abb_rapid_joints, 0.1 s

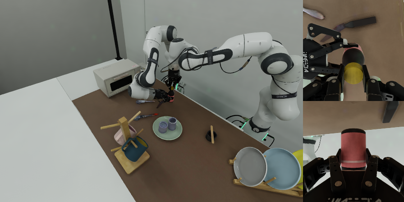R joints -7 26 24 -110 29 79 33, 332 -150 101, -86 33 -40, -36 -93 0, 50. L joints -49 18 -17 -91 4 109 44, 331 -150 183, -3 -1 -100, -96 28 2, 31. Camera 993 370 787, -49 -56 -66, -75 66 0
T_ROB_R: MoveAbsJ [-6.6,25.9,23.8,-110.0,28.6,79.5,32.6], vmax, fine, tool0;
T_ROB_R: g_MoveTo 49.7;
T_ROB_L: MoveAbsJ [-49.0,17.6,-17.4,-91.4,4.5,108.9,43.5], vmax, fine, tool0;
T_ROB_L: g_MoveTo 30.6;

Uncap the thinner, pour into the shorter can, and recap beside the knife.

T_ROB_R: MoveAbsJ [-6.6,25.6,23.9,-110.1,29.0,79.3,32.9], vmax, fine, tool0;
T_ROB_R: g_MoveTo 9.8;
T_ROB_L: MoveAbsJ [-50.4,17.0,-15.9,-91.5,4.7,108.7,29.4], vmax, fine, tool0;
T_ROB_L: g_MoveTo 0.3;
